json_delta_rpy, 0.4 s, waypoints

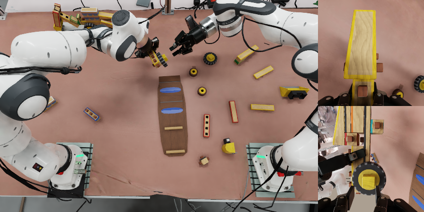R 522 -22 217, -46 84 -29, -14 -39 -91, 41. L 534 89 184, 21 -26 -94, 46 -82 33, 32. Camera -49 27 1057, 31 3 -95, 0 -100 -3

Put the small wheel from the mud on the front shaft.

{"right": {"position": {"x": -0.7, "y": -23.1, "z": -21.8}, "rotation": {"roll": -4.1, "pitch": -11.9, "yaw": 12.9}, "grip": 0.83}, "left": {"position": {"x": -1.0, "y": -0.5, "z": -0.3}, "rotation": {"roll": 0.2, "pitch": 0.1, "yaw": 0.0}, "grip": 0.00}}
